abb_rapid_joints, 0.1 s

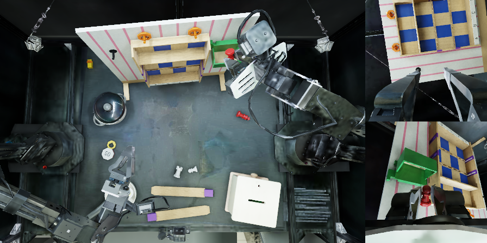R joints -24 -19 12 -27 53 36, 225 -132 346, 60 47 -64, -62 78 -2, 14. L joints -37 2 25 76 100 -28, 0 128 280, 92 -37 -13, -11 7 -99, 30. Camera 15 -2 855, 11 -1 -99, 0 -100 1
T_ROB_R: MoveAbsJ [-23.9,-18.7,11.8,-27.0,53.3,35.7], vmax, fine, tool0;
T_ROB_R: g_MoveTo 13.8;
T_ROB_L: MoveAbsJ [-37.4,2.2,24.8,75.8,100.2,-27.7], vmax, fine, tool0;
T_ROB_L: g_MoveTo 30.2;

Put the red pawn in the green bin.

T_ROB_R: MoveAbsJ [-25.0,-17.5,10.4,-29.3,51.1,37.6], vmax, fine, tool0;
T_ROB_R: g_MoveTo 0.0;
T_ROB_L: g_MoveTo 29.8;
